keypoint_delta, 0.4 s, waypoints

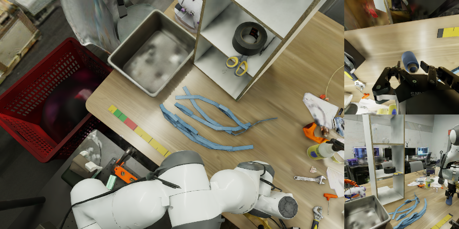R 376 1243 -73, 0 100 0, -72 1 70, 66. Camera 1320, 1 97 24, 100 -1 0

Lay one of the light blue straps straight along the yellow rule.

R494417514494501502504500500
